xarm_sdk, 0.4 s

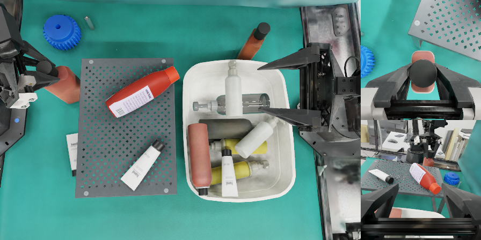R 7 -184 285, 2 100 -5, 99 -1 16, 65. L 75 248 172, 22 -54 -81, -92 -39 1, 30. Camera -127 -8 691, 18 -5 -98, 0 -100 5
right.set_servo_cartesian([6.5, -183.9, 284.6, 106.6, -80.1, 162.6])
right.set_gripper_position(850)
left.set_servo_cartesian([74.9, 248.0, 171.6, 179.0, -35.8, -66.7])
left.set_gripper_position(390)

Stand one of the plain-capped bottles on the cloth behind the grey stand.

right.set_servo_cartesian([6.4, -183.8, 284.5, 106.8, -80.2, 162.4])
left.set_servo_cartesian([85.2, 252.8, 207.7, 179.8, -36.8, -67.2])
left.set_gripper_position(0)
